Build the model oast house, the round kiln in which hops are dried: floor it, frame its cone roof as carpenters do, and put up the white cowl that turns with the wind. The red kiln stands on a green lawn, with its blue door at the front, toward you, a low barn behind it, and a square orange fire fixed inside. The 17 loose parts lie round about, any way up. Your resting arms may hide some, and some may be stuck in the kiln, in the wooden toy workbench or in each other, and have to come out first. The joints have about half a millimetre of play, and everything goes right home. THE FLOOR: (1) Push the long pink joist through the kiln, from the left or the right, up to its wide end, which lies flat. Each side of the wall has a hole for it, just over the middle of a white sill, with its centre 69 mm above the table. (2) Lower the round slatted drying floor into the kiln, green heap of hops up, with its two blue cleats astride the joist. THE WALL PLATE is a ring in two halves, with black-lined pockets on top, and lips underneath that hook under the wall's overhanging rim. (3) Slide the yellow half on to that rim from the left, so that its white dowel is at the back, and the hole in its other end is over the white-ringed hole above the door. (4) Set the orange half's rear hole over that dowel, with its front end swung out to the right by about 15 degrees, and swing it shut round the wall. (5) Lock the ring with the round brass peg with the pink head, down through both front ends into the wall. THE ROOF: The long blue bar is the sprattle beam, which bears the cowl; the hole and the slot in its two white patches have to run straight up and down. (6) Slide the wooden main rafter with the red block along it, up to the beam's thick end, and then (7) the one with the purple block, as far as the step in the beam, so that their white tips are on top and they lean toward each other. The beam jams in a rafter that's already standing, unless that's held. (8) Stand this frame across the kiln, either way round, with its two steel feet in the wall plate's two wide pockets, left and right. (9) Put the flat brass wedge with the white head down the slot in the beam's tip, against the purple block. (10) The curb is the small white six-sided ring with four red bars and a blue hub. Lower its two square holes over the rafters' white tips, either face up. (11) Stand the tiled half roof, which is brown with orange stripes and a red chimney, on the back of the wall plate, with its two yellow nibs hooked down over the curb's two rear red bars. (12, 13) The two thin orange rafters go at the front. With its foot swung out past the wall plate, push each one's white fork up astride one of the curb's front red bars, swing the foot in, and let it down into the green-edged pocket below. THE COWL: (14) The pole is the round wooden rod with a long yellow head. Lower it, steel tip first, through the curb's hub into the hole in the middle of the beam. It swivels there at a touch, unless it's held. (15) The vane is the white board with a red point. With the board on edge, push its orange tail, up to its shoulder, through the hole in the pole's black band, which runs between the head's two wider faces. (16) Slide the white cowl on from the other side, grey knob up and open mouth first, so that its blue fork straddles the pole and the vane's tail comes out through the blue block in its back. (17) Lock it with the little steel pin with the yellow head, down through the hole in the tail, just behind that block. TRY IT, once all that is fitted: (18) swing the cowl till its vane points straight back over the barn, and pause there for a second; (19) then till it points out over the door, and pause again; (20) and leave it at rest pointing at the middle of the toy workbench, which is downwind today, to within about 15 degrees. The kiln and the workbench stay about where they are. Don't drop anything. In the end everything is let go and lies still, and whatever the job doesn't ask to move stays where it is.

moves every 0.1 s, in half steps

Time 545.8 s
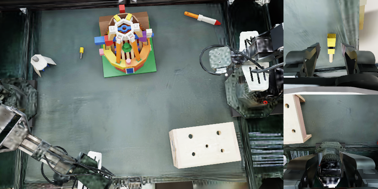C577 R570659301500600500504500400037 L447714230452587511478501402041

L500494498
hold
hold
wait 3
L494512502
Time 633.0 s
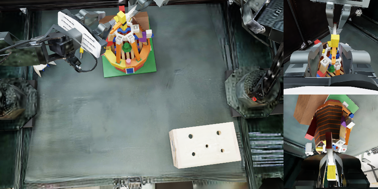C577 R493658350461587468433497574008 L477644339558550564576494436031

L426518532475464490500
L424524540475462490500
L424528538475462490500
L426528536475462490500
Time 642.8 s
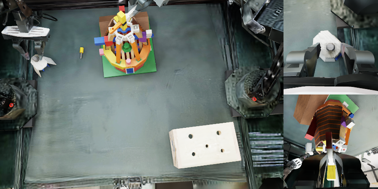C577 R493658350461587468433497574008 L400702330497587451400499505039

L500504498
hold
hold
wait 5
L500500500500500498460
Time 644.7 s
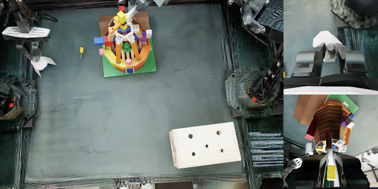C577 R493658350461587468433497574008 L400702330497587450400499505017

L500472500
L500460500
L502454504
L502442506
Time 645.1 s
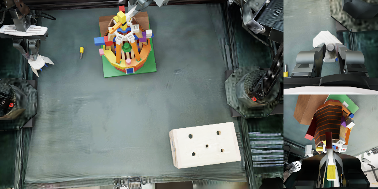C577 R493658350461587468433497574008 L400697329497586450400499505017

L502432506
L504452506
L504474506
L502490506
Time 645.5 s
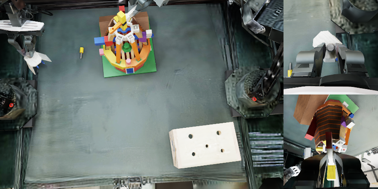C577 R493658350461587468433497574008 L400690329497586450400499505017

L502492506
L504492506
L504492506
L502494506
L502494506
L502494506
L502494506
L502494506
L502494504
L502496502
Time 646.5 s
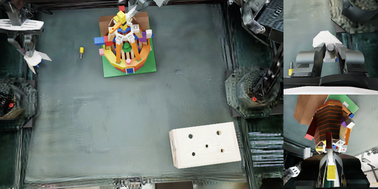C577 R493658350461587468433497574008 L400690330497587450400499505017

hold
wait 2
L502480474510488505490
L501460448517476511490
L507458444519470513490
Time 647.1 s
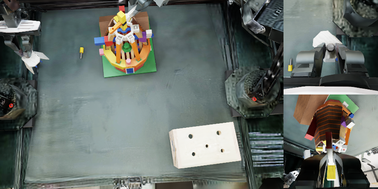C577 R493658350461587468433497574008 L401685326499590457400496494017

L517466457519468511490
L523472475517466509490
L529474484516464507490
L535472492516462505490
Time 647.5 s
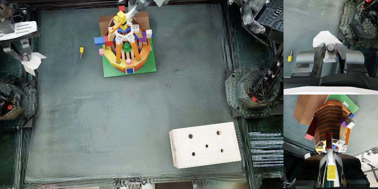C577 R493658350461587468433497574008 L405679321502595468405492470017

L540468500518462503490
L548466507516462499490
L552464509516460497490
L554462509512460495490
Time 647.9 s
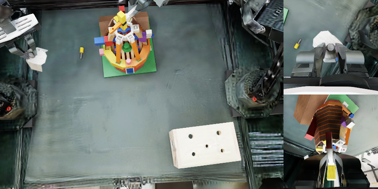C577 R493658350461587468433497574008 L413673322509597479416496445017

L558460509512460493490
L561458512511460491490
L565456512509460490490
L568454510505460488490
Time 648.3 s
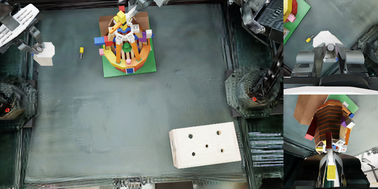C577 R493658350461587468433497574008 L423665323518598489434504425017

L572454510503460488490
L576454510501460486490
L580454509499462484490
L584454509497462482490
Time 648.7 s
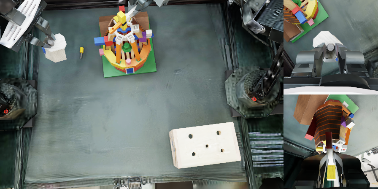C577 R493658350461587468433497574008 L435656325529596496457509410017

L588454507495462482490
L588456509493466484490
L584462507493470484490
L570472506495478488490
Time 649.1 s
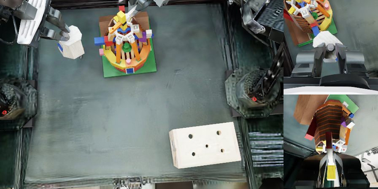C577 R493658350461587468433497574008 L449648326539592500479509403017

L572476506493480488490
L578476507491478487490
L582476509491478485490
L584484511493482488490
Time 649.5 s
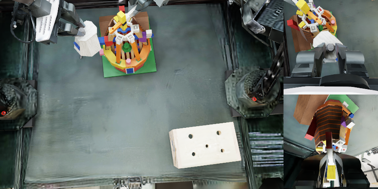C577 R493658350461587468433497574008 L461644328546589501493505400017

L577490513493486490490
L567496512494488492490
L548496509496492494490
L535496514
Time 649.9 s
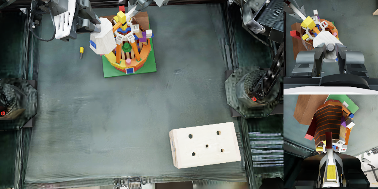C577 R493658350461587468433497574008 L471643329549587501500501400017

L529496520
L525498519
L517498513
L511498515
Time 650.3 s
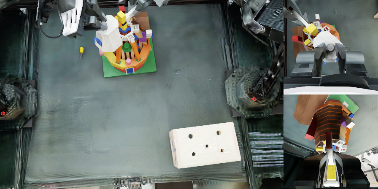C577 R493658350461587468433497574008 L475643331550587501500501400017

L511498517
L513496519
L513498519
L513498517
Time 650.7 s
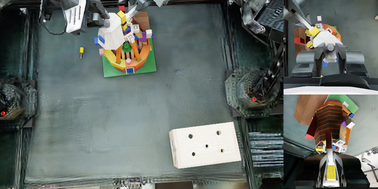C577 R493658350461587468433497574008 L477643333549587501500501400017

L509498513
L505496510
L504498508
L504496508
